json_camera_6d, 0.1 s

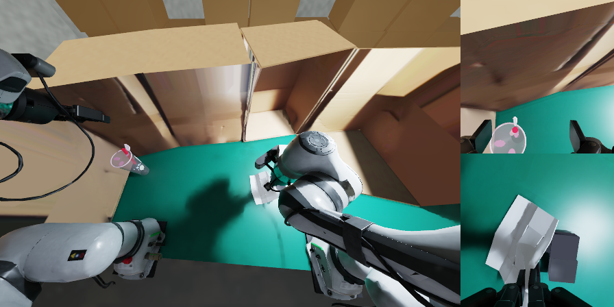R 190 136 585, 2 45 89, 81 -53 25, 8. L -433 -108 423, 6 -2 100, 100 3 -6, 89. Camera 708, -2 -46 -89
{"right": {"position": [0.190, 0.136, 0.585], "rotation": [-0.583, -0.719, 0.379, 0.812, -0.528, 0.248], "gripper": 0.008}, "left": {"position": [-0.433, -0.108, 0.423], "rotation": [0.030, -0.999, -0.024, 0.998, 0.032, -0.060], "gripper": 0.089}}

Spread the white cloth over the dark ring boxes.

{"right": {"position": [0.189, 0.136, 0.585], "rotation": [-0.584, -0.714, 0.386, 0.812, -0.527, 0.251], "gripper": 0.000}, "left": {"position": [-0.433, -0.108, 0.423], "rotation": [0.030, -0.999, -0.024, 0.998, 0.032, -0.060], "gripper": 0.090}}
